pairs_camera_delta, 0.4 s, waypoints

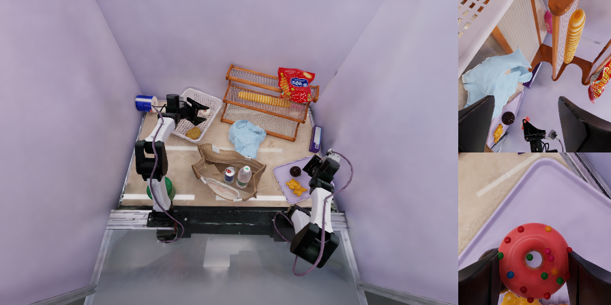R 442 82 945, 36 -36 86, 84 53 -13, 57. L -132 -213 977, 64 -31 71, 31 -74 -60, 63. Camera 967, 5 -45 -89

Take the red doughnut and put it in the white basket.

R: position x=-57 y=-37 z=-15 rotation rx=+4.8 ry=-10.0 rz=-13.6 grip=-11 | L: position x=-1 y=+29 z=-46 rotation rx=-4.0 ry=+11.4 rz=+9.6
